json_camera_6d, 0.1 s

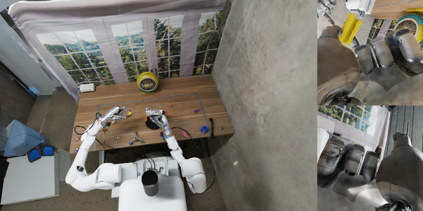R -53 79 1272, -93 -32 -20, -19 85 -49, 34, tips -39 -143 239, -36 -187 239, -11 -149 138, 8 -150 135, 27 -154 126. L -227 66 1278, 91 24 34, 9 -91 41, 22, tips -51 152 232, -51 183 232, -27 152 133, -6 155 129, 17 164 122. Camera 1406, -1 -55 -84
{"right": {"position": [-0.053, 0.079, 1.272], "rotation": [-0.325, 0.418, 0.848, -0.186, 0.851, -0.491], "gripper": 0.034, "thumb": [-0.039, -0.143, 0.239], "index": [-0.036, -0.187, 0.239], "middle": [-0.011, -0.149, 0.138], "ring": [0.008, -0.150, 0.135], "little": [0.027, -0.154, 0.126]}, "left": {"position": [-0.227, 0.066, 1.278], "rotation": [-0.406, 0.343, 0.847, 0.090, -0.907, 0.411], "gripper": 0.022, "thumb": [-0.051, 0.152, 0.232], "index": [-0.051, 0.183, 0.232], "middle": [-0.027, 0.152, 0.133], "ring": [-0.006, 0.155, 0.129], "little": [0.017, 0.164, 0.122]}}

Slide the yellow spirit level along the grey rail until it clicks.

{"right": {"position": [-0.053, 0.079, 1.272], "rotation": [-0.326, 0.419, 0.847, -0.185, 0.851, -0.492], "gripper": 0.037, "thumb": [-0.039, -0.144, 0.238], "index": [-0.036, -0.187, 0.239], "middle": [-0.011, -0.149, 0.138], "ring": [0.008, -0.150, 0.135], "little": [0.027, -0.154, 0.126]}, "left": {"position": [-0.190, 0.062, 1.268], "rotation": [-0.306, 0.381, 0.873, 0.120, -0.894, 0.432], "gripper": 0.000, "thumb": [-0.051, 0.152, 0.232], "index": [-0.051, 0.183, 0.232], "middle": [-0.027, 0.152, 0.133], "ring": [-0.006, 0.155, 0.129], "little": [0.017, 0.164, 0.122]}}
